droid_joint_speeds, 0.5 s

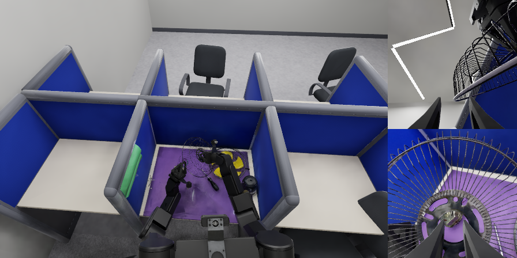R joints -36 0 17 -84 -42 -6 65, 574 -4 257, 56 65 -52, 41 -76 -50, 23. L joints 25 -12 -34 57 -37 63 39, 507 118 273, 47 -42 77, 61 -48 -63, 35. Camera -106 77 1304, 65 -3 -76, -4 -100 0

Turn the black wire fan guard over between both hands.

[0.00, 0.00, 0.00, 0.00, 0.00, 0.00, 0.00, 0.70, 0.07, 0.01, 0.00, 0.01, -0.07, -0.06, -0.08, 1.00]
